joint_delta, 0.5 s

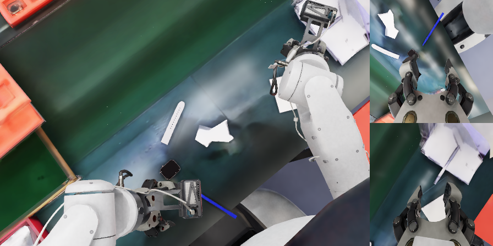R joints -97 -93 104 -119 -101 42 63, 324 -437 77, 37 -57 -73, -83 -55 1, 55. L joints 37 -48 -18 -115 38 -57 -60, 227 52 119, -26 -38 -89, -83 56 0, 63. Camera 230 6 909, 15 -12 -98, -62 -78 0

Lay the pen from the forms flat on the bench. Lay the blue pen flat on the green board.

R636410563600361598547493 L291340772566614500657488
